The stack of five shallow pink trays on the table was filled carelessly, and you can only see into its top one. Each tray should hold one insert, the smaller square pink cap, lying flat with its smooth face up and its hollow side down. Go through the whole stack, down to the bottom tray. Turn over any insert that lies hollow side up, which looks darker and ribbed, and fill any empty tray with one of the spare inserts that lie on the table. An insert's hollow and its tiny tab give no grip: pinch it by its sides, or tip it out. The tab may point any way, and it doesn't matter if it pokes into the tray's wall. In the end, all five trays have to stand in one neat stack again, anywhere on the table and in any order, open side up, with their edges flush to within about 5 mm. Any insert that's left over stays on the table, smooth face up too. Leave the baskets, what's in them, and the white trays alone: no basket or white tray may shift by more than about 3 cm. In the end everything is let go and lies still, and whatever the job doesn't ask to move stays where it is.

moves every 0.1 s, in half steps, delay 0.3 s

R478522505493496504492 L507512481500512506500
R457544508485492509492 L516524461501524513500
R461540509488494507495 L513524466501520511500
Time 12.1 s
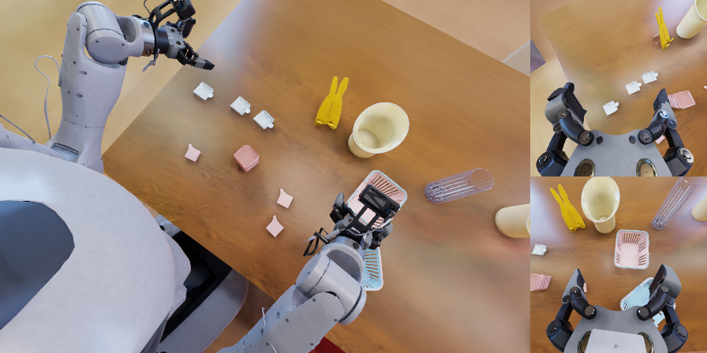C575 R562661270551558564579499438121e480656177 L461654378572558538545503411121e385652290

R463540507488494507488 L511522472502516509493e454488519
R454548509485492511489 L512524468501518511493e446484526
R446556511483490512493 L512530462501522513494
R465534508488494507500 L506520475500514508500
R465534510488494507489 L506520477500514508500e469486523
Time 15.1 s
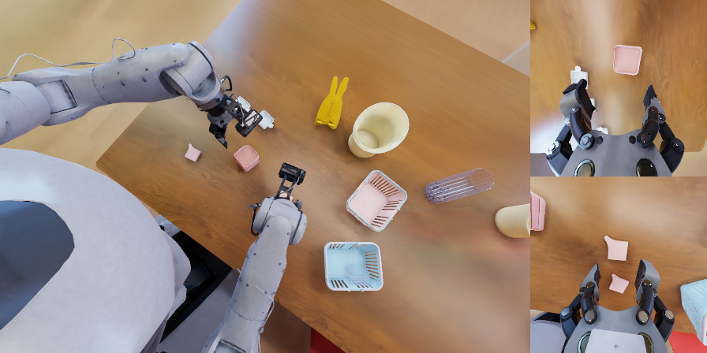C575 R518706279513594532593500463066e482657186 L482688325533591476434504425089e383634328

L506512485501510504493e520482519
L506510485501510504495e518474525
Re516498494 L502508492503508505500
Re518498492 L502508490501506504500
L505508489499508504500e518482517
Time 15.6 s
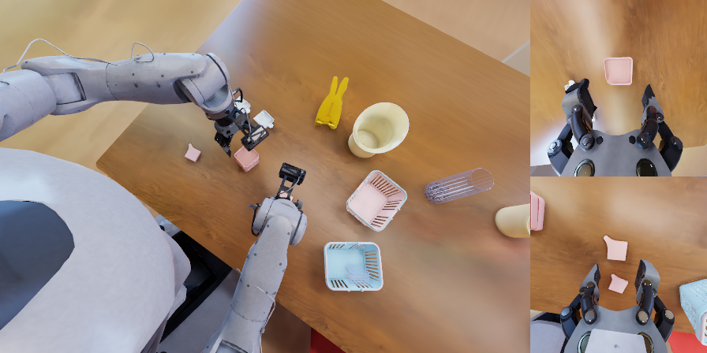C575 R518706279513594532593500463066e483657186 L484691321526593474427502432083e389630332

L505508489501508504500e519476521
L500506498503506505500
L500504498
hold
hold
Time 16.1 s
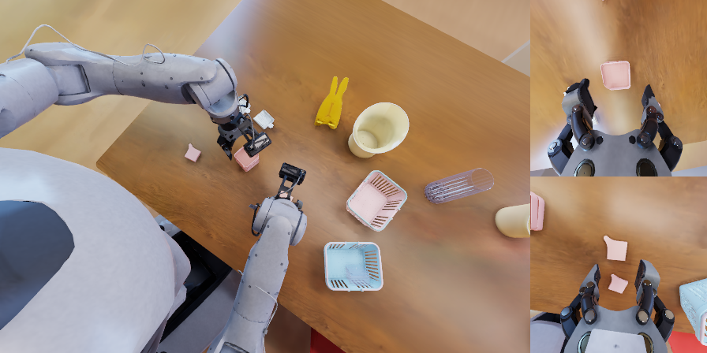C575 R518706279513594532593500463066e485657185 L484693318521594474423500436083e392626336

hold
hold
R500514506 L502518500
R503530513 L503536503
R502540517 L502544499
R502540517 L504544493e510500501
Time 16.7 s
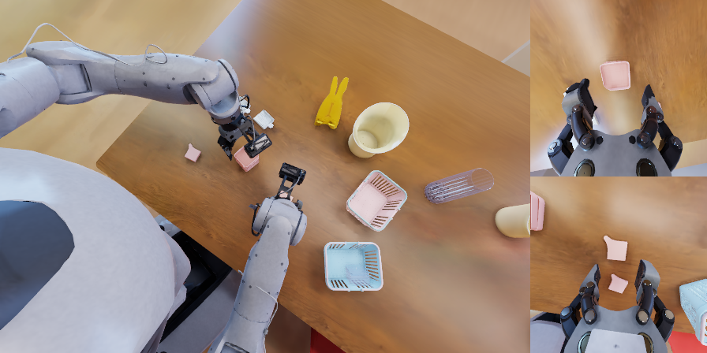C575 R518707279513594532593500463066e485657185 L485694319521594474423500437083e394626336

R502536517 L505538489e513494505
R502534515 L503534495
R499518510 L505518497
R500506502 L500506498
R500498502500502500462 L500502500500498500465
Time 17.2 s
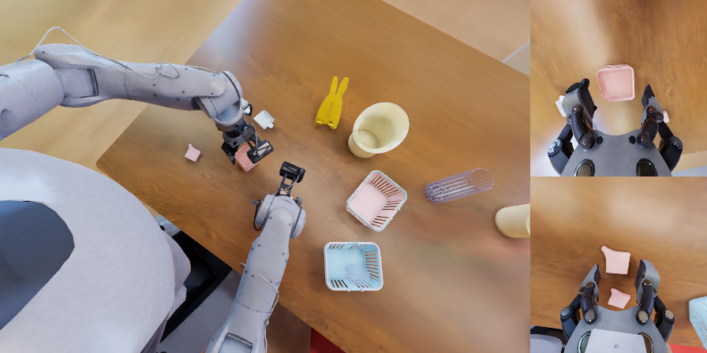C575 R519717283513594532593500463066e485657188 L486704318521594474423500437083e396627335

R500498502500502500462 L500502500500498500465
R500500502500500500474e507498498 L498500500500498500476
R500500500500500500487e509498496 L498500500500500500486
R502500499500500500487 L498500500500500500486
R500500500500500500487 L500500500500500500486
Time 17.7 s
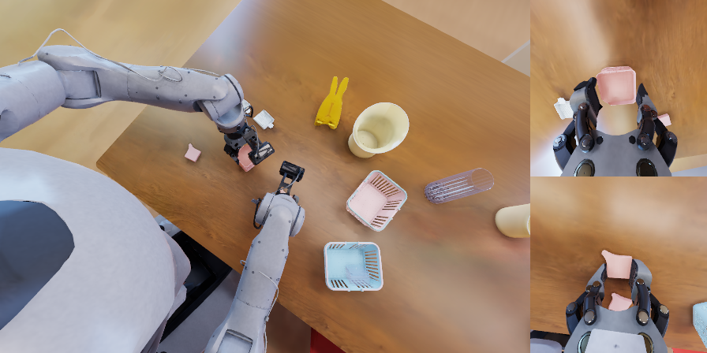C575 R518717284512594532593500463041e486657189 L487705317521594474423499436063e397628334

R499478496 L495478497
R498456491 L491456494
R496460491502492500490 L472466479500496498490e466476518
R493480486502484500490 L455490464500492498490e450482512
R496492483498486500490 L444506459500494502490
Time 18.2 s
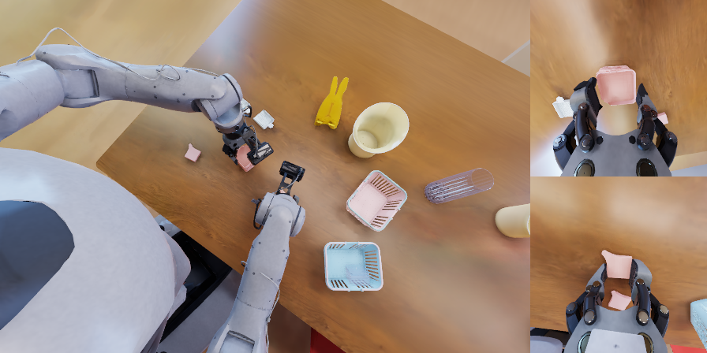C575 R519713283513594531593500463041e487657188 L485701316520594474423499436063e394627335

R497494481498482500490 L447510458500494500490
R494494482500476500490e534490471 L445516457500492500490
R495496480500476500490e538488470 L443518455498494501490
R497496481498474500490 L443516455498494501490
R497496481500474500490 L443516455500492500490
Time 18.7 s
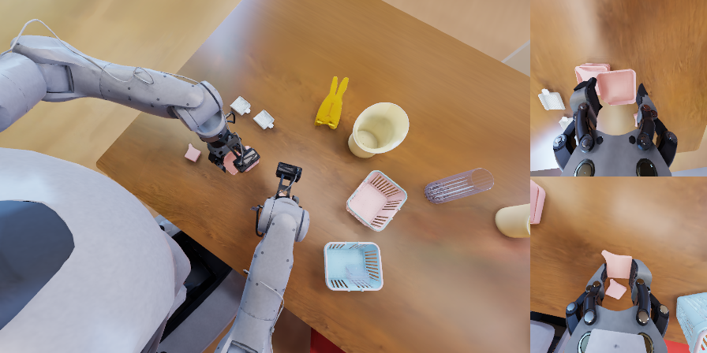C575 R517710280507594534598501478041e490656184 L474701308524594476429500430063e383624336

R497498481500476500490 L445516455500494500490
R496498476500476500490 L444516453498494501490
R492498473500474500490e543478468 L441516454500492502490
R494500476498478500490e545476470 L447516458
R499498473499472498490 L453514459498496500490e464500481
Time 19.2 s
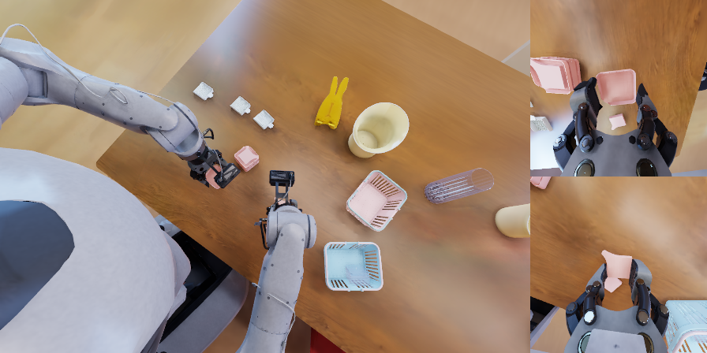C575 R515709276499594535600501502041e498653177 L461705297526594478434500425063e372624333

R493496471500464498490 L455512464498494500490e464500481
R494496466499464498490 L471508476
R492496465498464500490 L490502489
R492496467500464500490e548466475
R492498467500464500490e550462475
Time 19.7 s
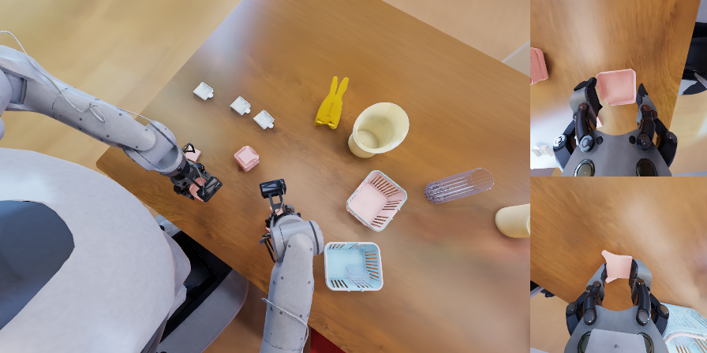C575 R513708269489594533596501529041e506648171 L450708289526594478438499422063e364623330

R497498464499462498490
R494496466499464498490
R492496467498464500490
R490496467500464500490e540464487
R493496469500466500490e542460490
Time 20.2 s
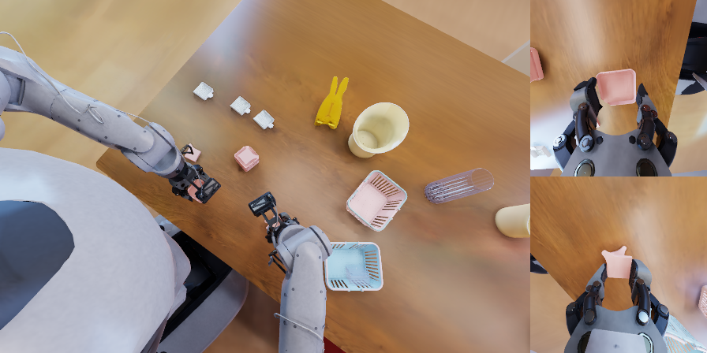C575 R510707261479594528580500559041e515641166 L450708289526594478438499422063e364623330

R500498469499472498490
R499498479499478498490
R499500487498488500490e527474501
R498498491500490500490e531470502
R502498484499486498490
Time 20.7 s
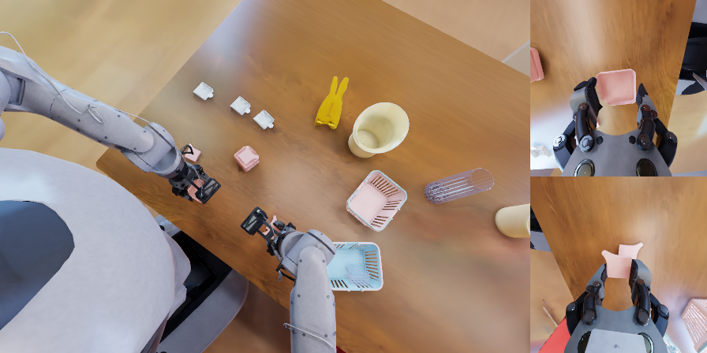C575 R508706254473594521561500579041e522634163 L450708289526594478438499422063e364623330

R501500482498484500490
R496498484500484500490
R499500487500488500490e526470502
R498500493e526472504
R510500494
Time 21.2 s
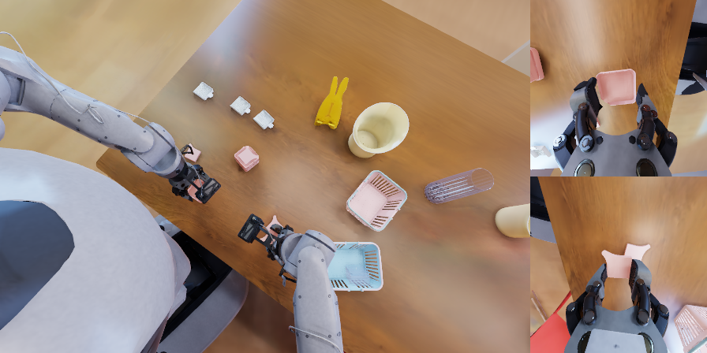C575 R507706251470594517550500586041e526630163 L450708289526594478438499422063e364623330

R505500497
hold
hold
hold
hold
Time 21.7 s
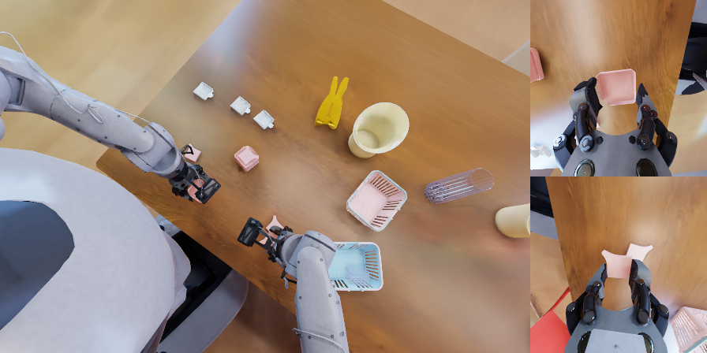C575 R507706250470594516548501588041e529627164 L450708289526594478438499422063e365624329

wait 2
L515508491
L530516481
L536522480
Re519480507 L535524482
Re523474508 L523522491
R507500498 L511518497
L504516501
L502516500
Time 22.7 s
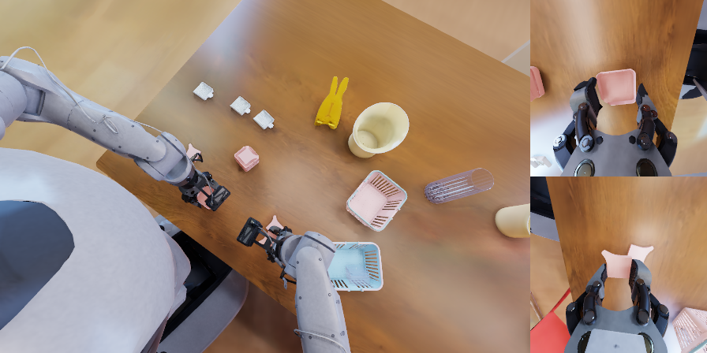C575 R507706250469594516548501588041e530625164 L457713284526594478438499422063e370630327

Re516482508 L501512502
Re515482508 L499506504
R504500499
hold
L500502502500500500516
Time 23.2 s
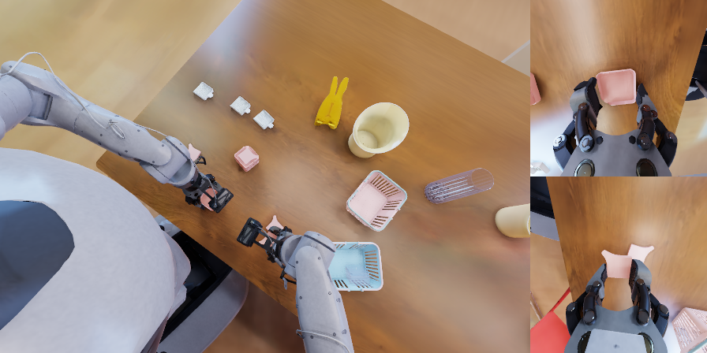C575 R507706250470594516548501588041e532623165 L458715283526594478438499422063e372632326

L500502502500500500516
L497502503500500500513
hold
hold
hold
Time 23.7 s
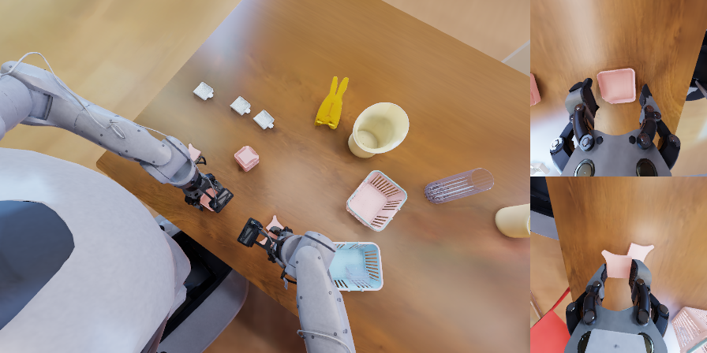C575 R507706250470594516548501588041e533622165 L458715283527594478438499422077e372632326

hold
L500472500
L500444500
L517432515500502498500
Re513486507 L528436530500506498500
Re515482508 L531444534
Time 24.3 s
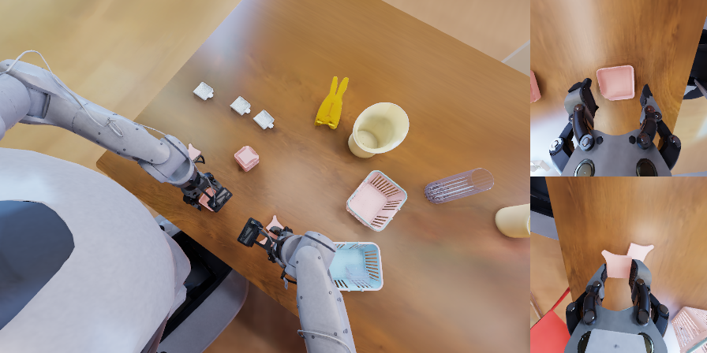C575 R507706250469594516548501588041e533622165 L457711284526594478438499422077e371630327

R504498499 L536464544500506498500e518498509
L542482554500508500500e525502508
L548492564502506499500
R481502510 L548490564502508499500
R467500523e511500530 L548490562500508498500
